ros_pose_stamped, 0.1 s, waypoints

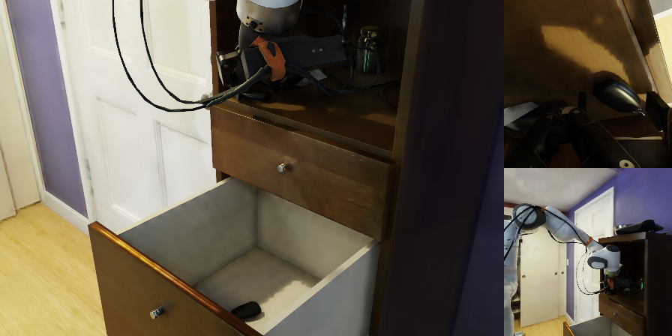R 610 46 241, 31 45 -84, -90 42 -10, 59. Camera 28 -562 512, 61 65 -45, 73 -69 0
pose: {position: {x: 0.6102, y: 0.0460, z: 0.2405}, orientation: {x: -0.528, y: 0.800, z: 0.110, w: 0.264}}
gripper: {position: 0.0592}

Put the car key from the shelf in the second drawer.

pose: {position: {x: 0.6077, y: 0.0458, z: 0.2421}, orientation: {x: -0.530, y: 0.798, z: 0.112, w: 0.264}}
gripper: {position: 0.0196}
